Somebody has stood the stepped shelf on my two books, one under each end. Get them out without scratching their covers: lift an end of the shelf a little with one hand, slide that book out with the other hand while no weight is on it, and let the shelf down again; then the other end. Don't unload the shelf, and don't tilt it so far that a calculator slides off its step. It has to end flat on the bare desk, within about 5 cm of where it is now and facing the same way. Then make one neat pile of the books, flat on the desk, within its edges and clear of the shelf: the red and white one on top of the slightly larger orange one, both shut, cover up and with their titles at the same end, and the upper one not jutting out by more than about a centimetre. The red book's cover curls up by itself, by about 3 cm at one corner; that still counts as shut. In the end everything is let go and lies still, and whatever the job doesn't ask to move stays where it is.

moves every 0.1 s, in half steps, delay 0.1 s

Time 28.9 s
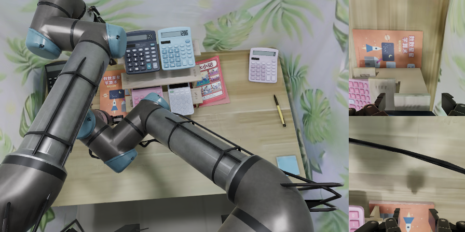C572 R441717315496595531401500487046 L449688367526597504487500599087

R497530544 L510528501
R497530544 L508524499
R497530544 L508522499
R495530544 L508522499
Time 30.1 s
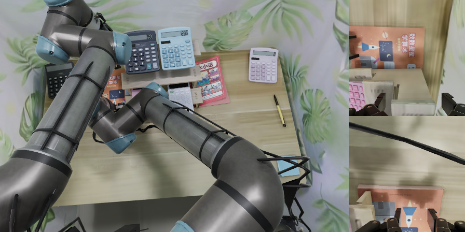C572 R439726330496595531401500487044 L451695368526597504487500599087

R498520528
R498518524
R498518522
R499516520
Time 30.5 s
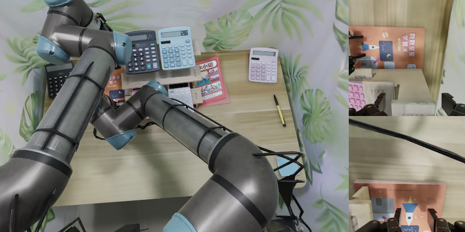C572 R439728333496595531401500487044 L451695368526597504487500599087

R499516518
R499514516
R499514516
R499510512
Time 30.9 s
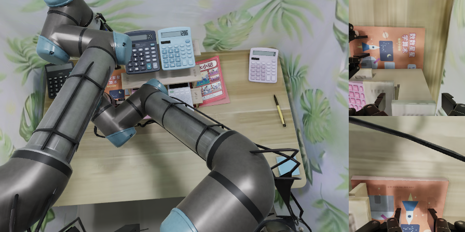C572 R439729335496595531401500487044 L451695367526597503487500599087

R499508508 L500500500500500500460
R500506506 L500500500500500500460
R500506504 L500500500500500500460
R500506502
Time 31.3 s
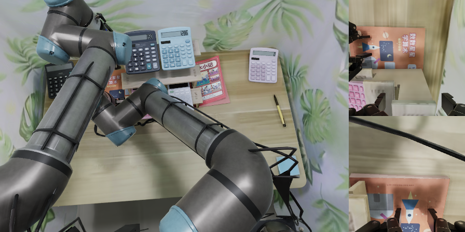C572 R438730336496595531401500487044 L451695367525597503487500599079

R500506502 L500500500500500500460
R500506502 L500500500500500500460
R500504502 L500500500500500500460
L500500500500500500460
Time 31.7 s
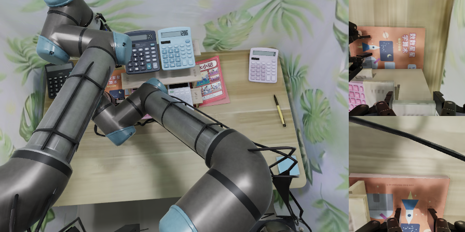C572 R438730336496595531401500487044 L451695367525597503487500599066

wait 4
L502496500
L504494500
L504492500500500502490
L504492502
L504492502
L504490502500500502490
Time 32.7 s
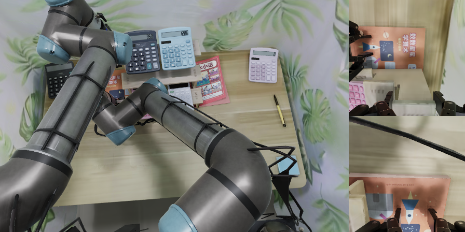C572 R438730336496595531401500487044 L451694367525597503487500599066

L504490502
L506490502500500504490
L506490502
L504492500
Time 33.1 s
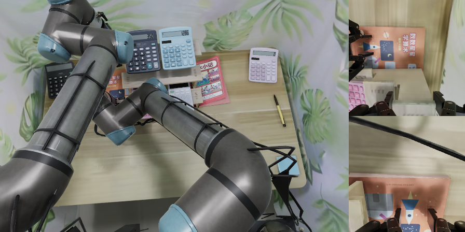C572 R438730336496595531401500487044 L452694367524597503487500599066

L504492500
L504492500
L504490500500500502490
L504488500
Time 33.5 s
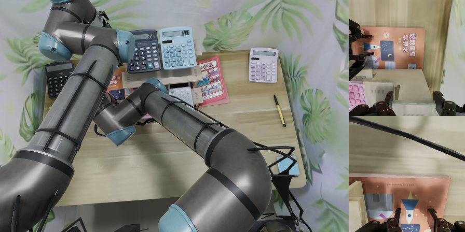C572 R438730336496595531401500487044 L452693368523597503487500599066

L506488502
L504490502
L504490502
L502492502
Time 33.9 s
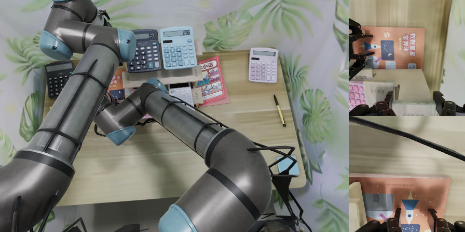C572 R438730336496595531401500487044 L452693368522598502487501599066

L502494502
L502494500
L500496500
L500496500
L500496500
L500496500
R500502500 L500496500
R500506500
R500510500
R502514500
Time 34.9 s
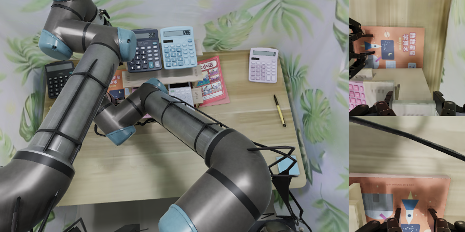C572 R438730336496595531401500487044 L453692368522598502487500599066

R502516500
R502518500
R502516500
R500514502
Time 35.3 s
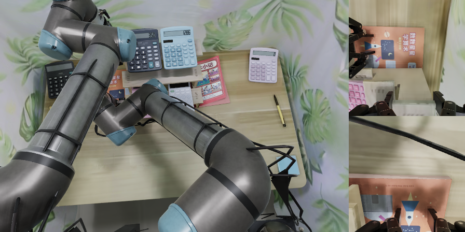C572 R438732336496595531401500487044 L453692368522597503487500599066

R490512497
R478510492
R476510492
R471510486
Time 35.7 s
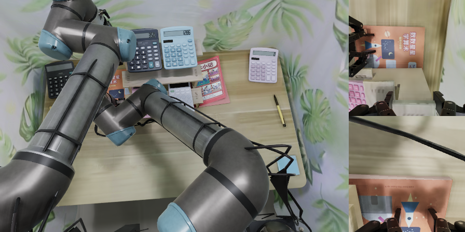C572 R437732337496595531401500488044 L453692368522597503487500599066

R469510484
R469510484
R469510484
R471510484
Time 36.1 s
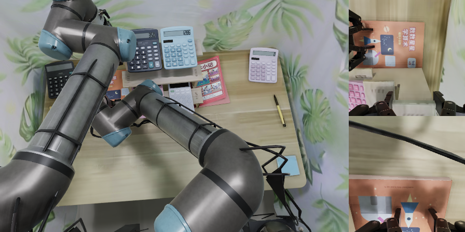C572 R434732335496595531401500488045 L453692368522597503487500599066

R471510484
R475510484
R477512486
R479512486
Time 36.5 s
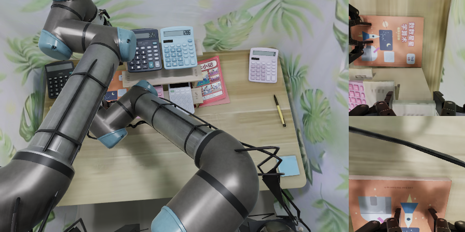C572 R430732334496595531401500488045 L453692368522597503487500599066

R481512487
R481512487
R483512489
R485512489
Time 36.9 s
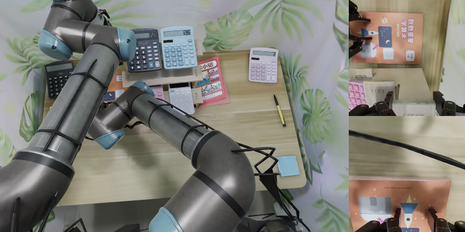C572 R428732333496595532401500488045 L453692368522597503487500599066

R487512489
R489512489
R491512489
R491512489
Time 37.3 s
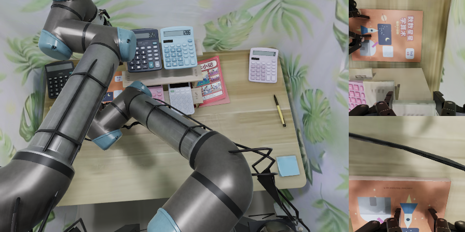C572 R426732333496595532401500488045 L453692368522597503487500599066

R493512489
R493512491
R493512491
R493512491
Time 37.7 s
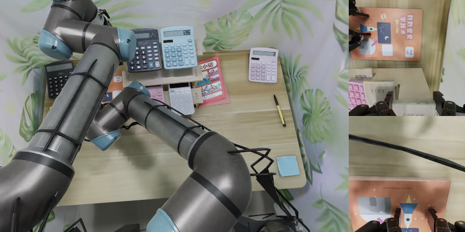C572 R425732332496595532401500488045 L453692368522597503487500599066

R493512491
R493512491
R493512489
R493512489
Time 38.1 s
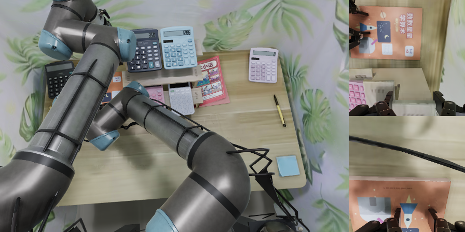C572 R424732332496595532401500488045 L453692368522597503487500599066

R493512489
R493512489
R495512492
R497512492
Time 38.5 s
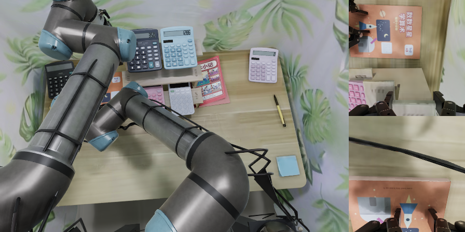C572 R423732331496595532401500488045 L453692368522597503487500599066

R498512494
R498512494
R500500500500500500500
hold
R500498500
R502496500
R502494500
R502494500
R502496500
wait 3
R500492500 L494510500500500498490
R500484500 L488520499500500494490
R500478500 L484530499501500490490
R500480502 L484528499503500490490
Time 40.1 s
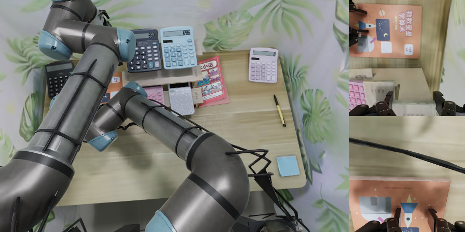C572 R423731331496595531401500488045 L452692368523597503487500599066

R498474502 L486526499503500490490
R498470502 L488522499503500492490
R500474502 L492516499500500494522
R500480502 L494512500500500496522
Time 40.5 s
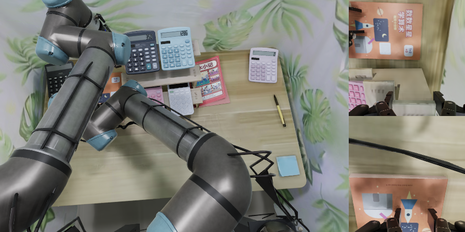C572 R423729331496595531401500488045 L451695367527596503487500599066

R500488500 L496508500500500498522
R500492500 L498504500500500498522
R498496500 L498504500500500500517
hold
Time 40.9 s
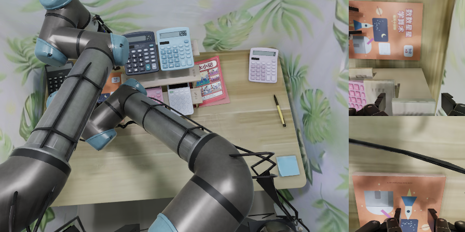C572 R423727331496595531401500488045 L450696367528596503487500599087

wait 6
R512462501500494500500 L488454497
R526424502500490500500 L476406496
R564398505500474498506 L464362493
R602386509498462498506 L459328491
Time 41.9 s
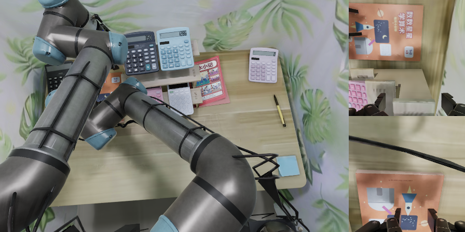C572 R424723331495595532401500486045 L449693367528596503487501599087

R590412508498466498511 L467360492502500498493
R608414508498458498511 L477368462502488498493
R618414509498454498505 L485376435502476498493
R634408510498446498509 L495378401502460498484
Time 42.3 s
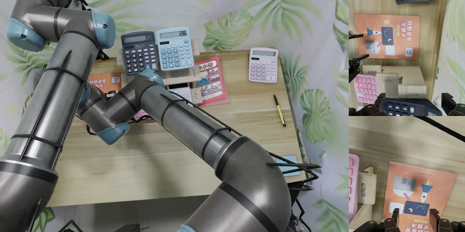C572 R435711332491595530404500471053 L445676366528596504486500599084

R646400511498442498505 L501380374500448500490
R616424508500454500509 L506408394500458500481
R618422509500452500510 L508410384500454500481
R624420509500452500506 L511408376502452498490
